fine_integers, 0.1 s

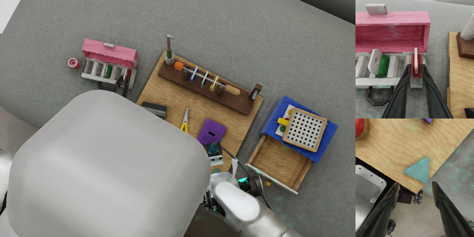R 169 -113 48, 16 13 -98, 63 -77 0, 40. L 266 172 31, 90 22 -38, 26 -96 6, 14. Camera 114 -53 1007, 14 8 -99, 49 -87 0
16941,-11344,4817,-28769,-10284,-2978,3994,26638,17239,3123,-24988,-3842,-16961,1384

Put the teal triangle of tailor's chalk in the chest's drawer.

17047,-11243,4088,-28738,-10309,-3004,4120,25830,17052,3430,-25003,-3847,-16932,1468
